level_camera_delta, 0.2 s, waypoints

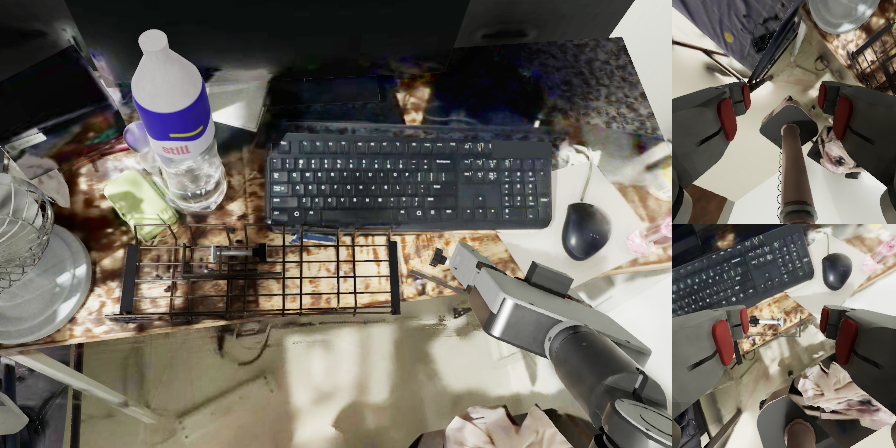R 273 690 255, 13 82 55, 93 9 -36, 106. L -324 603 13, -2 100 0, 67 1 74, 106. Camera 795, 6 91 42, 100 -7 0

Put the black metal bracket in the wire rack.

R490502502501501500500 L500500500500500500500
